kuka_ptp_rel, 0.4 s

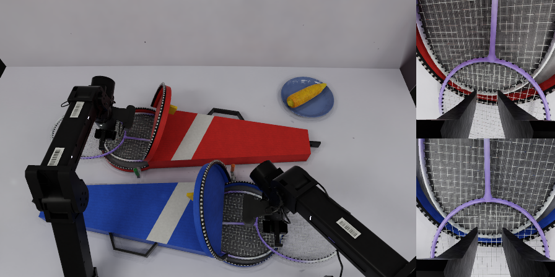R joints 34 82 66 -74 0 -52, 194 -172 72, -1 1 -100, 100 -6 -1, 29. L joints -1 125 116 -68 -6 94, 477 316 72, 23 10 -97, -97 8 -22, 29. Camera -41 -2 880, 52 1 -85, 1 -100 0

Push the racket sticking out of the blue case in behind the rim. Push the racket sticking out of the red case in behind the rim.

R: PTP_REL {A1 -13.01, A2 -6.30, A3 -4.76, A4 -1.42, A5 0.10, A6 -12.42}
R: GRIP(30.2)
L: PTP_REL {A1 6.99, A2 -0.18, A3 -0.71, A4 3.30, A5 0.56, A6 6.63}
L: GRIP(0.0)
